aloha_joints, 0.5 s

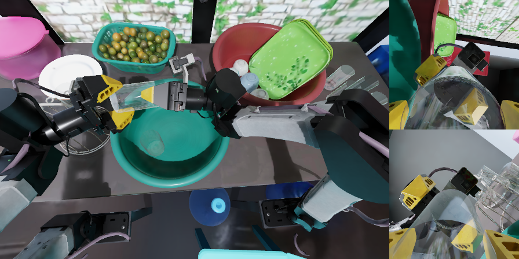R joints 41 114 60 65 -46 66, 303 111 243, 4 99 15, 55 11 -83, 59. L joints 0 61 29 23 58 -90, 290 169 245, 53 -85 -9, 16 0 99, 80. Camera 65 29 570, 39 -7 -92, -7 -100 4
[0.001, 1.062, 0.499, 0.398, 1.011, -1.573, 0.85, 0.714, 1.982, 1.053, 1.140, -0.802, 1.150, 0.63]

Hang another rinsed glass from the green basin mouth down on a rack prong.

[0.001, 1.076, 0.499, 0.407, 1.009, -1.575, 0.84, 0.714, 1.982, 1.053, 1.140, -0.802, 1.150, 0.50]
